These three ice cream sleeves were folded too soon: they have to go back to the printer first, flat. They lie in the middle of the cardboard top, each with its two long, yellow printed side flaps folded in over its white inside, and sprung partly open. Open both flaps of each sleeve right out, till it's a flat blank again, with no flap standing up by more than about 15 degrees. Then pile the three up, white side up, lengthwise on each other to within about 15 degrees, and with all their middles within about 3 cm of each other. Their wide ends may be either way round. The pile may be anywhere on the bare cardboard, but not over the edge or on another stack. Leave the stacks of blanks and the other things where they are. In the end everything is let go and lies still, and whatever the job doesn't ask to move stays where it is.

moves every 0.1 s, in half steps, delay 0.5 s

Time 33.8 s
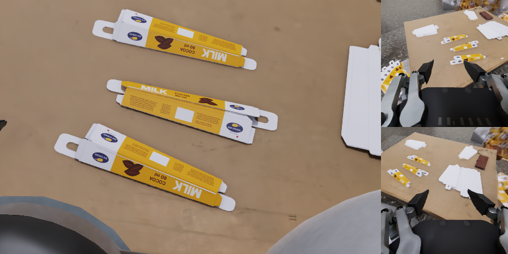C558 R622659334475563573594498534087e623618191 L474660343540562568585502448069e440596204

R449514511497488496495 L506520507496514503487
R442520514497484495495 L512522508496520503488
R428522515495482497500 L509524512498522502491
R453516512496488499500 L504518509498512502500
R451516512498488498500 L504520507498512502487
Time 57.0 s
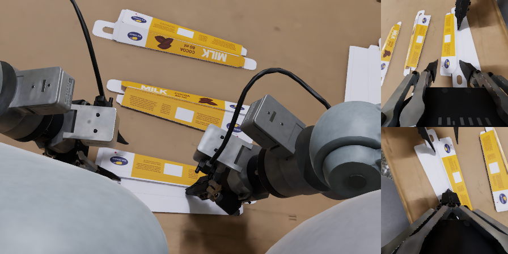C558 R537712348457588520541500591000e640587330 L515709355564576512493521402051e420595295

R503504495 L504510497
R503504495 L504510497
R503504495 L504510497
R503504495 L504510497
R503504495 L504510497
R503504495 L502504498
R503504495 L502500500
R503504495 L503502505
R503504495 L502502510
R503504495 L502502512
R503504495 L501502514
R503504495 L501500512
R503504495 L500498510
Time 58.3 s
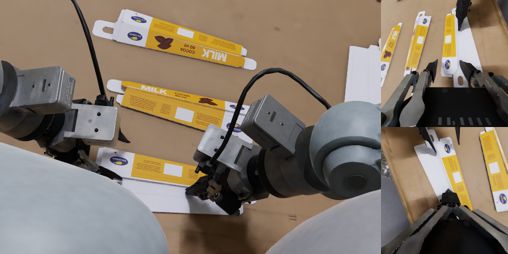C558 R537712348457588520541500591000e640587330 L516709355564576512493521402052e421595295

R503504495 L500496510
R503504495 L500494510
R503504495 L500490510
R503504495 L501486512
R503504495 L501480514
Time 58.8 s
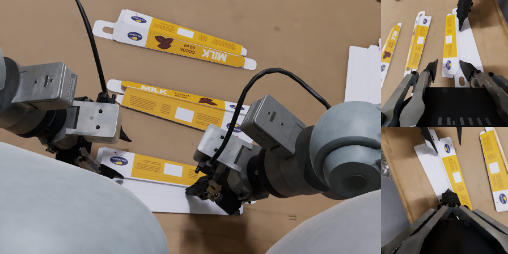C558 R537712348457588520541500591000e640587330 L516709356564576511493520402052e421595296

R503504495 L502478518
R503504495 L502474530
R503504495 L505474542
R503504495 L505480554
R503504493 L507492552
R503504493 L507506545
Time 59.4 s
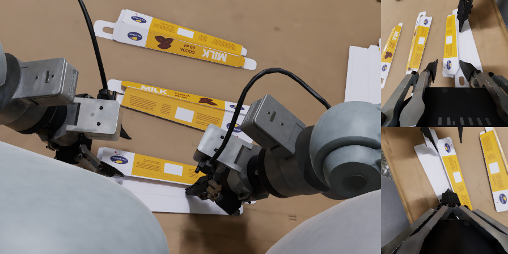C558 R537711348457588520541500591000e640587330 L516707357564576511492520402052e421595297

R503504493 L505514544
R503504493 L505520532e519528510
R503504493 L503524524e518528507
R503504493 L504522511
R503504493 L503520504
